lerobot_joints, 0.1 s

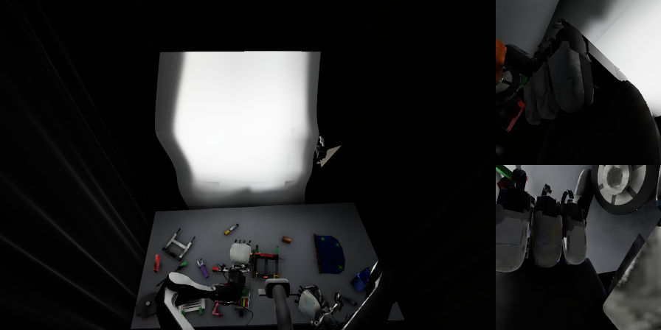R joints -93 -66 36 20 74 -152, 260 -244 23, 35 -27 -90, -62 -78 -1, 59, tips 29 118 76, 32 34 83, 25 75 10, 40 75 -2, 55 74 -18. L joints 51 -88 66 -47 -74 110, 462 59 29, 29 -65 -70, 90 -7 43, 19, tips 35 -96 68, 35 -50 70, 16 -73 11, 31 -72 -4, 44 -72 -18. Camera -56 55 1193, 70 -2 -71, -4 -100 -2
{"right_j1.pos": -92.9, "right_j2.pos": -65.8, "right_j3.pos": 35.9, "right_j4.pos": 20.5, "right_j5.pos": 74.0, "right_j6.pos": -152.5, "right_grip.pos": 62, "right_thumb_x.pos": 28.7, "right_thumb_y.pos": 118.3, "right_thumb_z.pos": 76.1, "right_index_x.pos": 32.1, "right_index_y.pos": 34.3, "right_index_z.pos": 83.1, "right_middle_x.pos": 24.8, "right_middle_y.pos": 74.8, "right_middle_z.pos": 9.9, "right_ring_x.pos": 40.1, "right_ring_y.pos": 74.7, "right_ring_z.pos": -1.6, "right_little_x.pos": 55.1, "right_little_y.pos": 74.2, "right_little_z.pos": -17.5, "left_j1.pos": 50.7, "left_j2.pos": -88.4, "left_j3.pos": 66.1, "left_j4.pos": -47.0, "left_j5.pos": -73.9, "left_j6.pos": 109.6, "left_grip.pos": 20, "left_thumb_x.pos": 35.2, "left_thumb_y.pos": -95.7, "left_thumb_z.pos": 68.1, "left_index_x.pos": 34.6, "left_index_y.pos": -49.5, "left_index_z.pos": 70.1, "left_middle_x.pos": 16.2, "left_middle_y.pos": -72.7, "left_middle_z.pos": 10.9, "left_ring_x.pos": 30.5, "left_ring_y.pos": -72.4, "left_ring_z.pos": -3.5, "left_little_x.pos": 43.9, "left_little_y.pos": -71.9, "left_little_z.pos": -17.8}

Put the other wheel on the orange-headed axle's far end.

{"right_j1.pos": -88.3, "right_j2.pos": -58.6, "right_j3.pos": 32.3, "right_j4.pos": 22.2, "right_j5.pos": 71.2, "right_j6.pos": -142.7, "right_grip.pos": 15, "right_thumb_x.pos": 28.7, "right_thumb_y.pos": 118.3, "right_thumb_z.pos": 76.1, "right_index_x.pos": 32.1, "right_index_y.pos": 34.3, "right_index_z.pos": 83.1, "right_middle_x.pos": 24.8, "right_middle_y.pos": 74.8, "right_middle_z.pos": 9.9, "right_ring_x.pos": 40.1, "right_ring_y.pos": 74.7, "right_ring_z.pos": -1.6, "right_little_x.pos": 55.1, "right_little_y.pos": 74.2, "right_little_z.pos": -17.5, "left_j1.pos": 50.7, "left_j2.pos": -88.4, "left_j3.pos": 66.1, "left_j4.pos": -47.0, "left_j5.pos": -73.9, "left_j6.pos": 109.6, "left_grip.pos": 0, "left_thumb_x.pos": 35.0, "left_thumb_y.pos": -96.0, "left_thumb_z.pos": 68.2, "left_index_x.pos": 34.6, "left_index_y.pos": -49.6, "left_index_z.pos": 70.1, "left_middle_x.pos": 16.2, "left_middle_y.pos": -72.7, "left_middle_z.pos": 10.9, "left_ring_x.pos": 30.5, "left_ring_y.pos": -72.4, "left_ring_z.pos": -3.5, "left_little_x.pos": 44.0, "left_little_y.pos": -71.9, "left_little_z.pos": -17.7}
